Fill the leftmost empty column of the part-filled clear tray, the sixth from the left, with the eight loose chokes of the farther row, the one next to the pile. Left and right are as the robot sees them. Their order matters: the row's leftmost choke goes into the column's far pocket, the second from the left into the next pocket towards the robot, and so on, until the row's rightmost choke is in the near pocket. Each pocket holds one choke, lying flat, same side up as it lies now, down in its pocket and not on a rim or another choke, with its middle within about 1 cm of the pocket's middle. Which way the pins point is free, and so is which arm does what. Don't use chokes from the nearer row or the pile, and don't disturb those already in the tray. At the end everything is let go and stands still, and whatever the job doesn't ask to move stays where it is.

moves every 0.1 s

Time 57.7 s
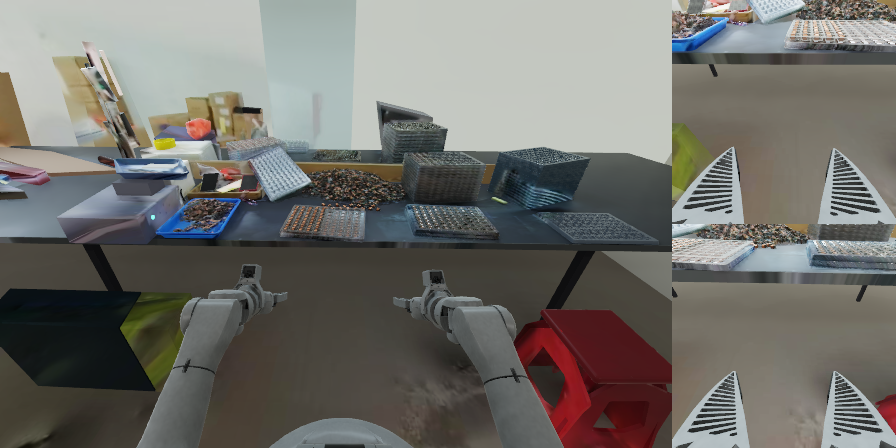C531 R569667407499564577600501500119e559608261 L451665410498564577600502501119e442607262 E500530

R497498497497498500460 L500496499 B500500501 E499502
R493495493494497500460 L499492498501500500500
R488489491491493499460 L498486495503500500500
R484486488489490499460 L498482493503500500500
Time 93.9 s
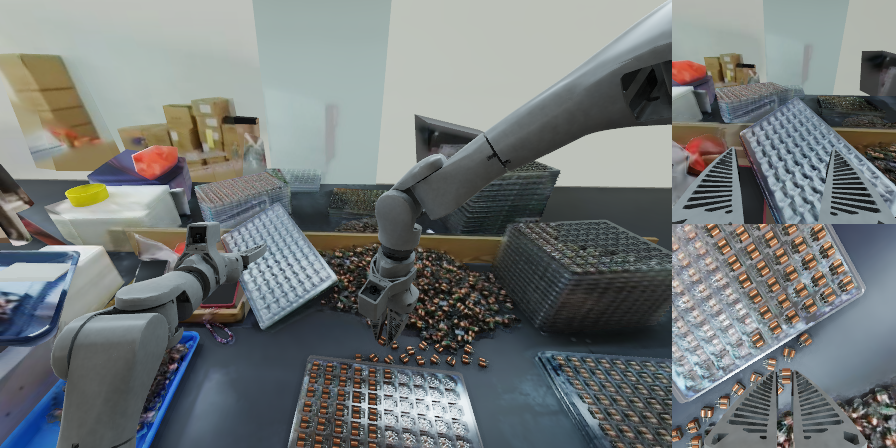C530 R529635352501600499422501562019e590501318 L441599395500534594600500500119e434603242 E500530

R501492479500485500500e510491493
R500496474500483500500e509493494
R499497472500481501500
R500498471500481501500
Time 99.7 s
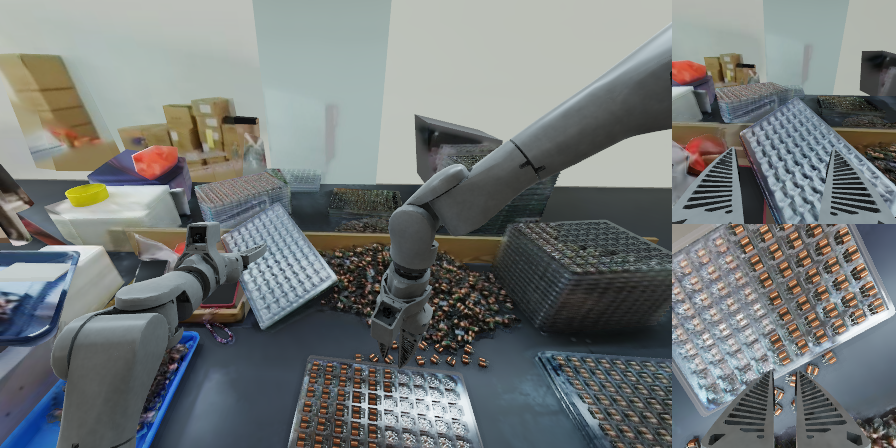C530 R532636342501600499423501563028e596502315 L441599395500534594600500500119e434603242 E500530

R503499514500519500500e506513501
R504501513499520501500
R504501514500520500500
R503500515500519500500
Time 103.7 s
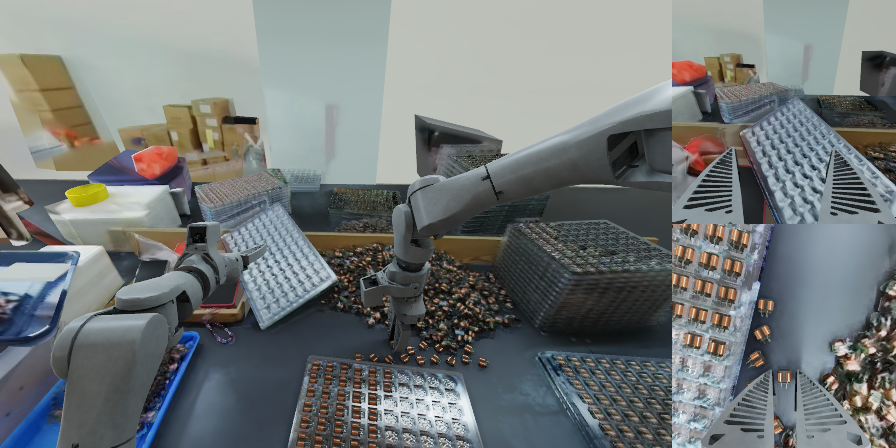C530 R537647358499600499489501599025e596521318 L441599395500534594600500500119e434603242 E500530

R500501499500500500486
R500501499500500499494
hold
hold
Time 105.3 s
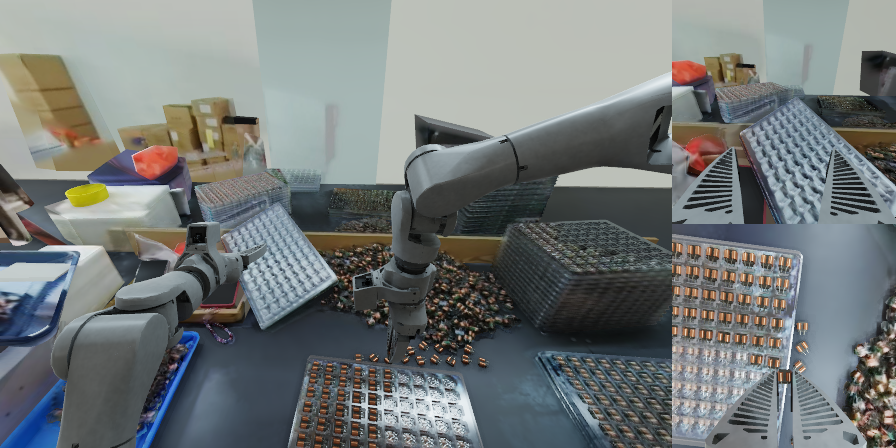C530 R531633340499600500503500600017e598518317 L441599395500534594600500500119e434603242 E500530

R495502468500506499500
R497504471499505499500e495496503
R496504476499504499500e494486503
R492499487502503500500
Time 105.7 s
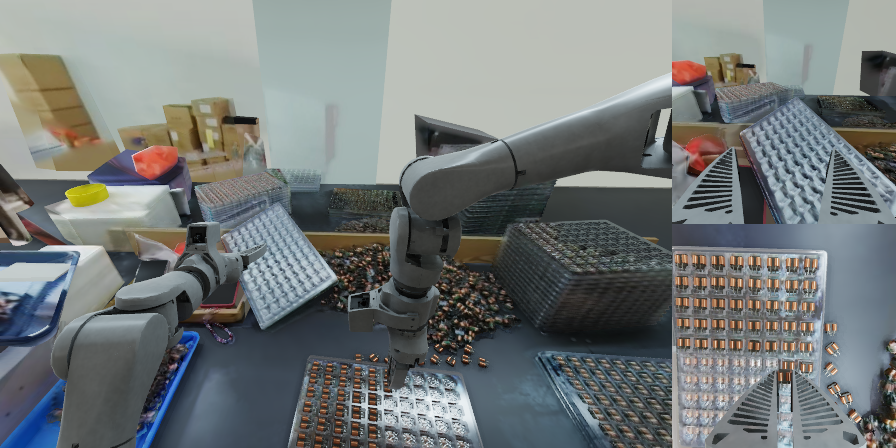C530 R529634328499600498512502599017e596518318 L441599395500534594600500500119e434603242 E500530

R495500492
R497501492501501500500e495484501
R498502492501502500500e494480501
R495499497
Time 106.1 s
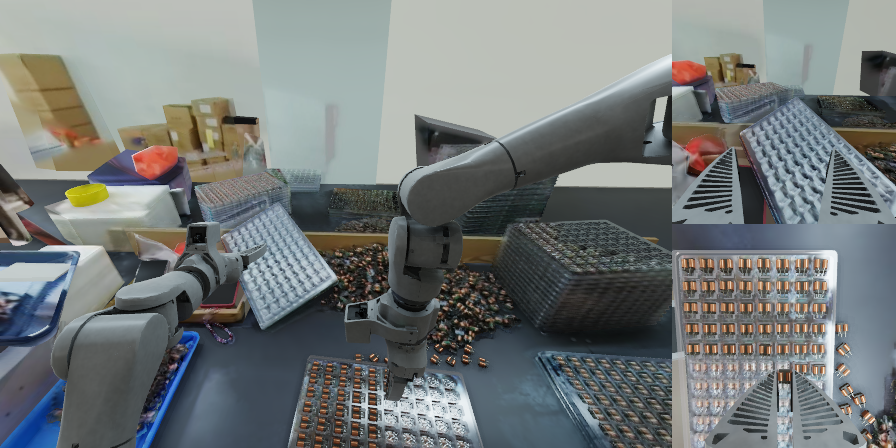C530 R527635323499600499514501599017e594514318 L441599395500534594600500500119e434603242 E500530

R498502499
R500504500
R500505501e496492501
R500506501e495491501
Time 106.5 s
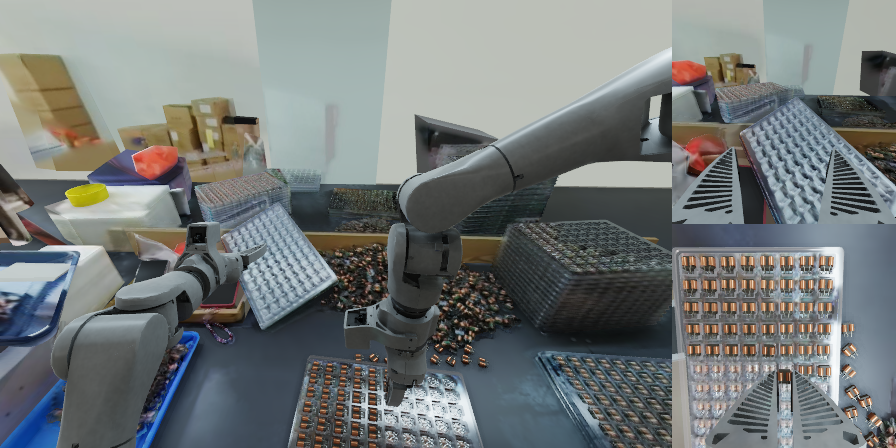C530 R527637322499600499514502599017e593513319 L441599395500534594600500500119e434603242 E500530

R499503505
R500504504
R500504502
R501503501
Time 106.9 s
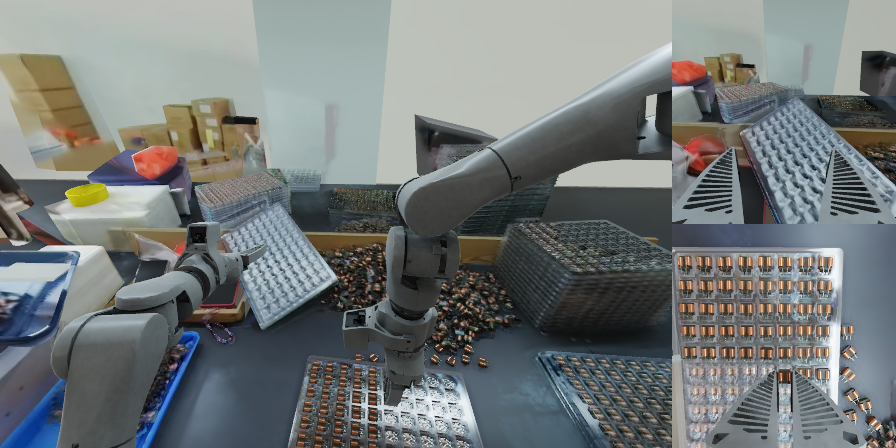C530 R527638323499600499514501599017e593512319 L441599395500534594600500500119e434603242 E500530

R501501502
R501501502
R501501502
R501501502
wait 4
R501500499
R502500499
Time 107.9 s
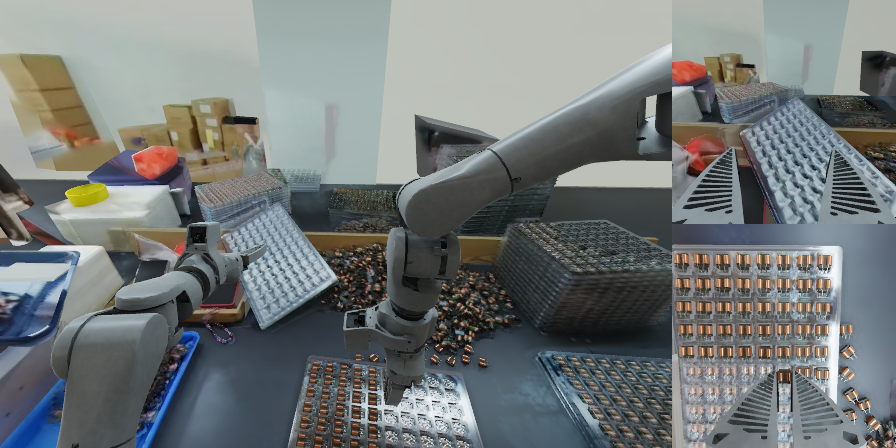C530 R527639323499600500514501599017e593512319 L441599395500534594600500500119e434603242 E500530

R502500499
R502500499
Re499493499
R501501501e498493500
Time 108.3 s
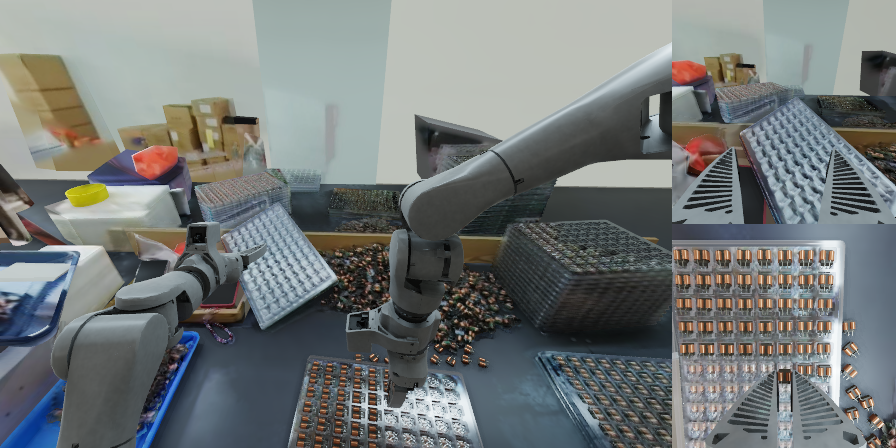C530 R528639323499600499514501599017e593512319 L441599395500534594600500500119e434603242 E500530

R499501502
R500502500
R500503500
R500503500
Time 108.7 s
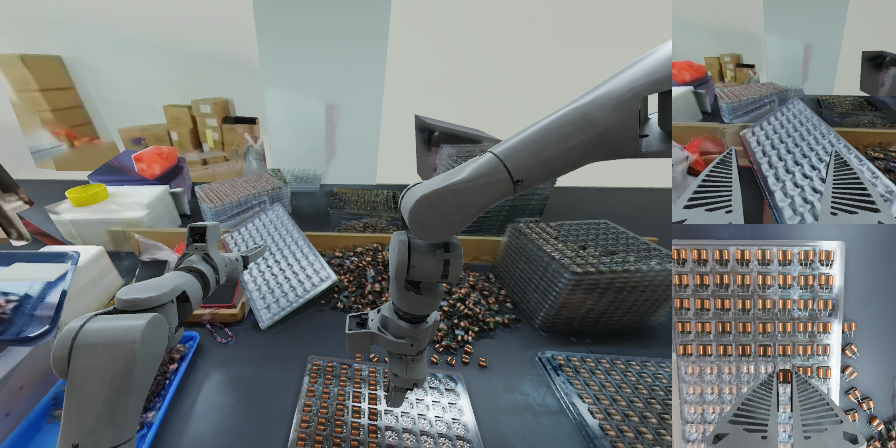C530 R528640323499600499514501599017e593511319 L441599395500534594600500500119e434603242 E500530

R500503500
hold
hold
hold
hold
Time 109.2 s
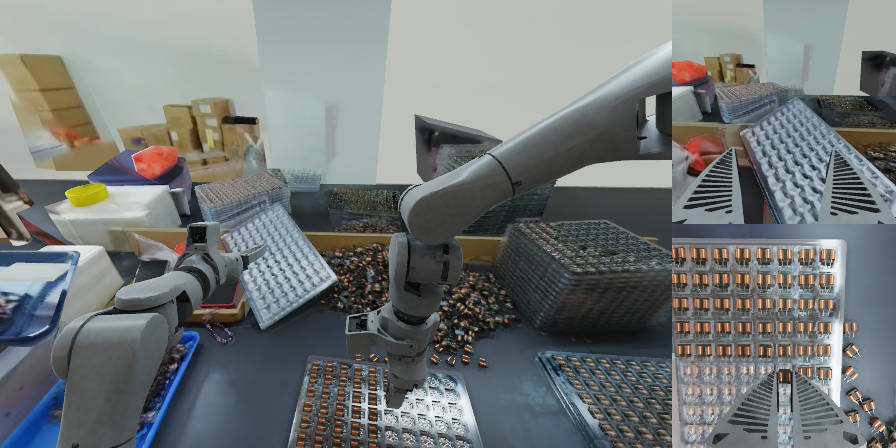C530 R528640323499600499514501599017e593512319 L441599395500534594600500500119e434603242 E500530

R500500500500501500508
R500500500500501500508
R500500499499500500505
hold
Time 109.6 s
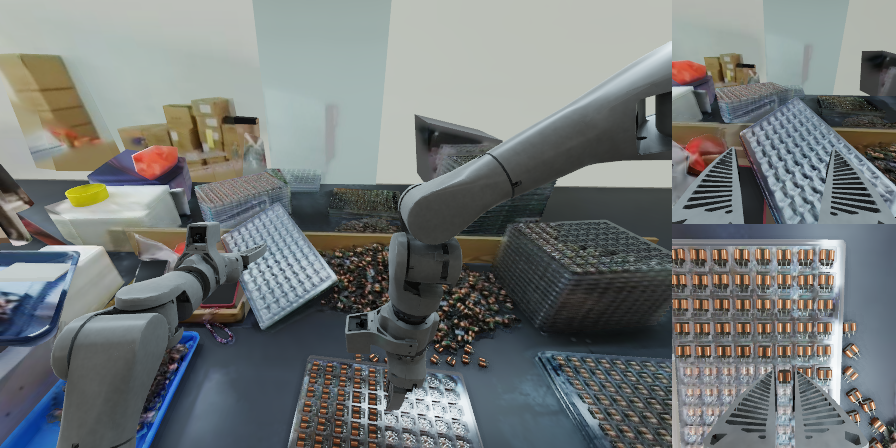C530 R528640323499600499514501599023e593512319 L441599395500534594600500500119e434603242 E500530

hold
hold
R500495500
R500490500
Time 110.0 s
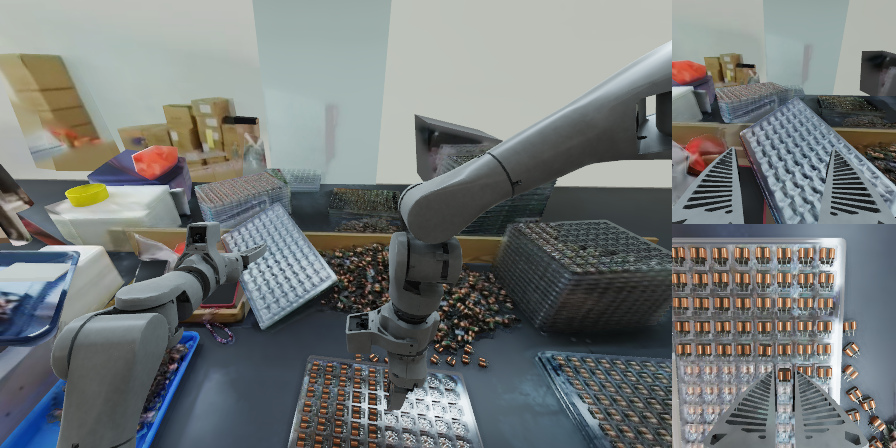C530 R528640323500600499514501599023e593512319 L441599395500534594600500500119e434603242 E500530

R505488510500497500500
R510490519500495500500
R515493528501494500500
R517495532501493501500
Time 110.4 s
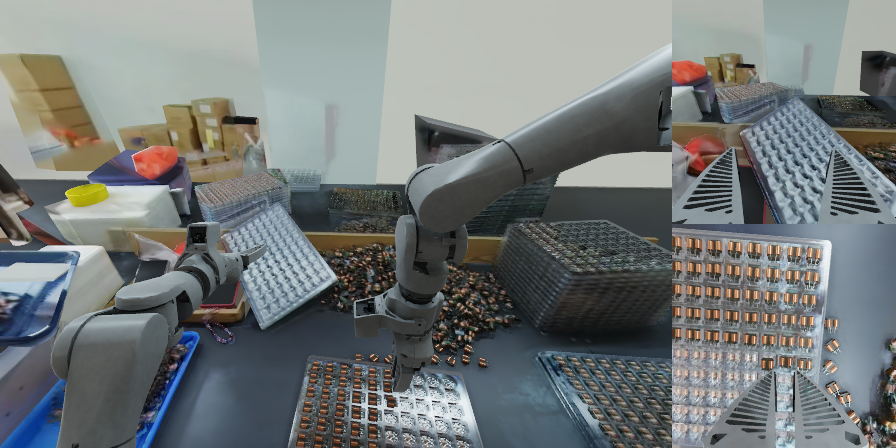C530 R533637331500600499506501600023e596510317 L441599395500534594600500500119e434603242 E500530

R516496525500494500500
R514496525500494500500
R516498530500493501500
R517497532500492501500
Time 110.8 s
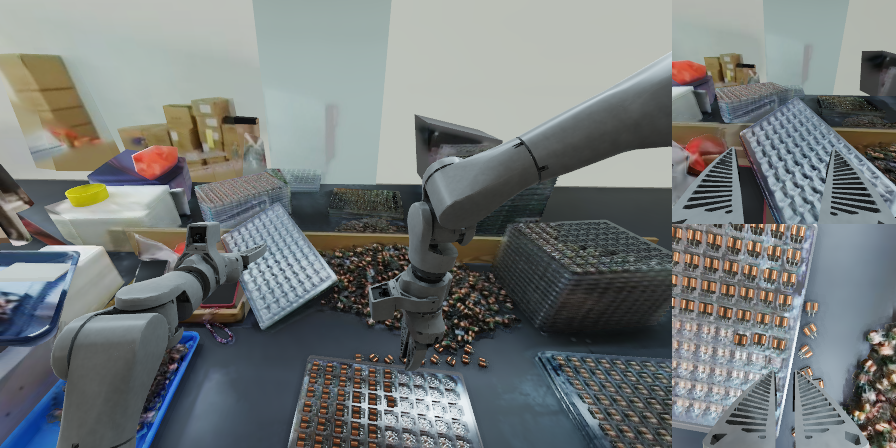C530 R541637341500600498495502600023e600507314 L441599395500534594600500500119e434603242 E500530

R514500530500493501500
R511503526501494501500
R510504521501495500500
R506502512500497500500
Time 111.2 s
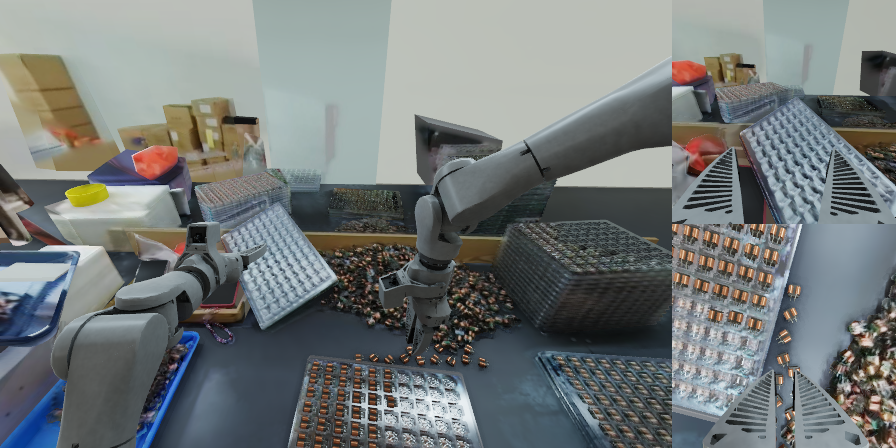C530 R546638351500600499487501599023e601507313 L441599395500534594600500500119e434603242 E500530

R504504510500498500500
R505506509500497500500
R505506507
R502504504
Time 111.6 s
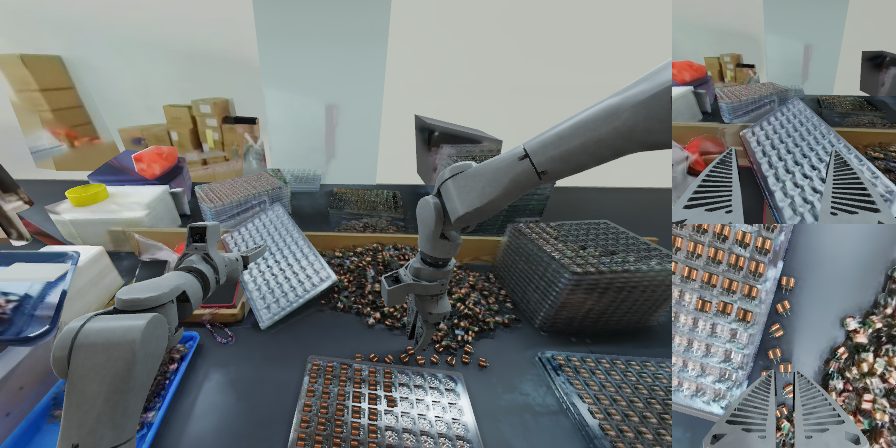C530 R547640354500600499484501599023e601507313 L441599395500534594600500500119e434603242 E500530

R501505501
R501506500
R500506500
R500506500
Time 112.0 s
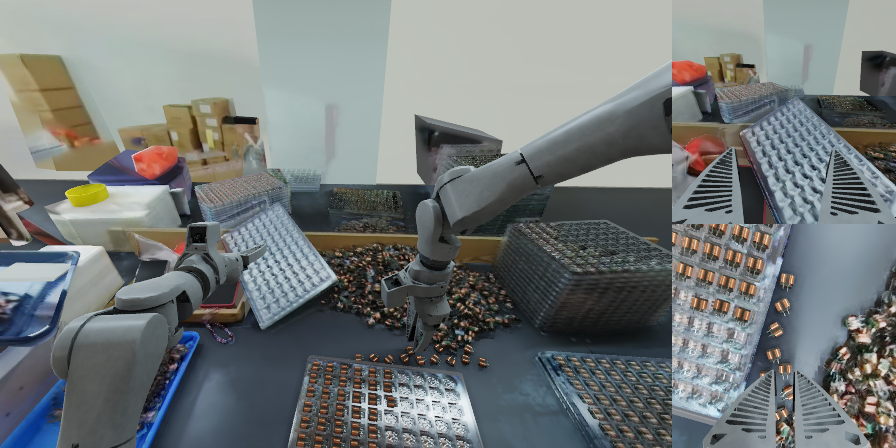C530 R548642354500600499484501599023e601509314 L441599395500534594600500500119e434603242 E500530

R500506500e503508500
R500506500e503508500
R500504499
hold
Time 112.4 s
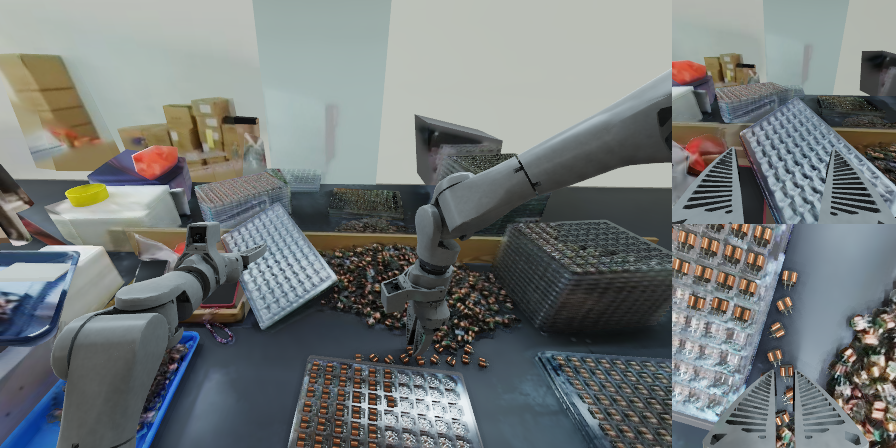C530 R548644354500600499484501599023e601511314 L441599395500534594600500500119e434603242 E500530

R500499502
R500499502
hold
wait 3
R500499501500497500500
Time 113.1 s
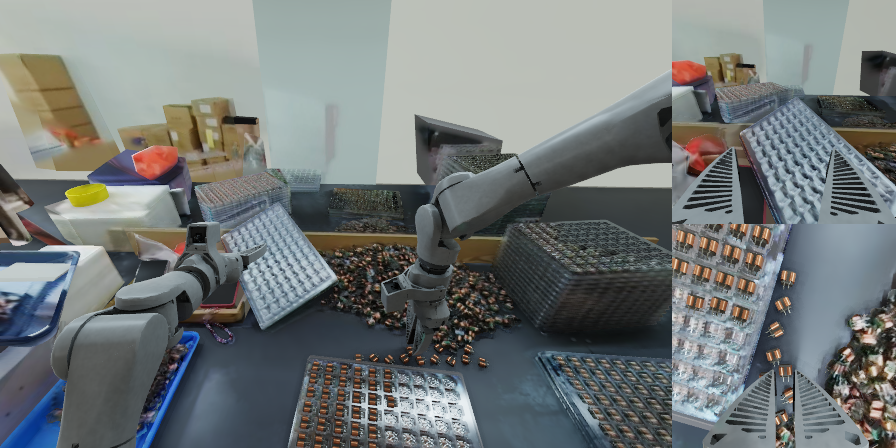C530 R548644354500600499483501599023e601511314 L441599395500534594600500500119e434603242 E500530

R499500502500495500500
R499500501500496500500
R500501500
hold
